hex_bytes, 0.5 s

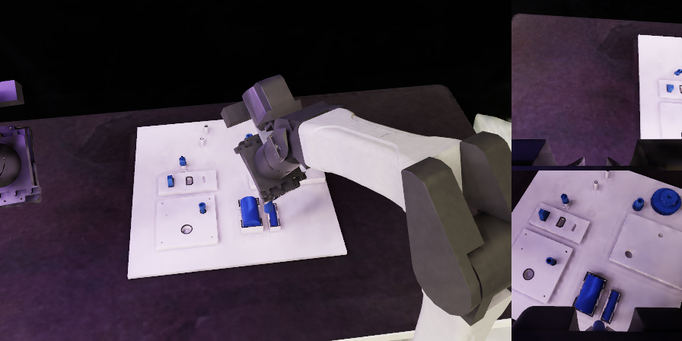R 14 628 517, -26 84 47, 87 0 49, 13. L -340 539 444, -14 77 62, 98 0 21, 25. Camera 731, -1 73 68, 100 1 0

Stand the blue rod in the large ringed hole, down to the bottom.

99356C8D58CE77469BFFF800800800800800800A92
